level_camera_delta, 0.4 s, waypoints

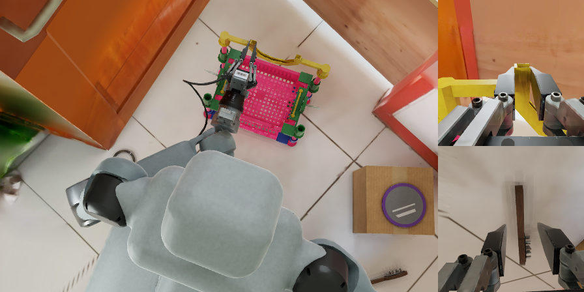R 452 1718 -165, 42 90 12, -27 0 96, 33. L 91 1416 504, 32 -2 95, 95 1 -32, 15. Camera 1792, 0 99 16, 100 0 0

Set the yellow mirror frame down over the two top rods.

R500500500500500500501 L500501500500500500513
